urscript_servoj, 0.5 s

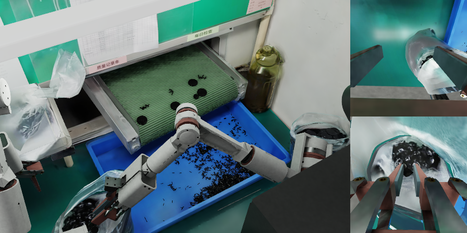R joints 137 -113 -129 -74 33 83 -4, 385 264 222, 17 65 -74, 89 -43 -17, 18. L joints -128 -89 99 -113 -14 150 -20, 473 407 293, 0 -2 -100, 2 -100 2, 78. Camera -44 300 1014, 58 -33 -75, -49 -87 0
servoj([2.3941, -1.9640, -2.2584, -1.2979, 0.5786, 1.4477, -0.0746]) # right
rq_move(198) # right
servoj([-2.2352, -1.5564, 1.7342, -1.9786, -0.2513, 2.6147, -0.3562]) # left
rq_move(0) # left

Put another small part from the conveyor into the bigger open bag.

servoj([2.3950, -1.9640, -2.2577, -1.2979, 0.5786, 1.4477, -0.0746]) # right
rq_move(147) # right
